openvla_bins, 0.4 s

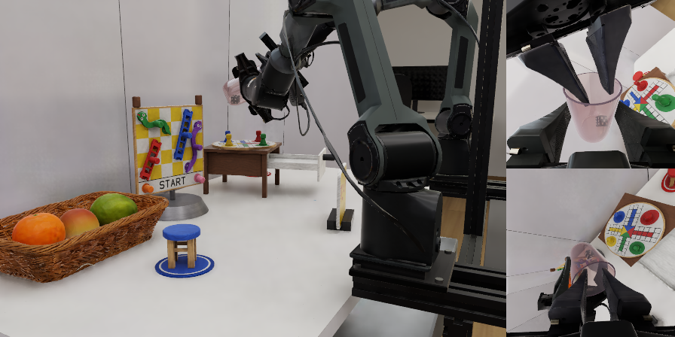R 22 -209 1111, -74 66 16, 64 60 48, 25. L -12 -196 1114, -21 -23 95, 41 87 29, 66. Camera 282, 0 -98 -18

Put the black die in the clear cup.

151 107 124 128 128 128 61 128 128 128 128 128 128 157
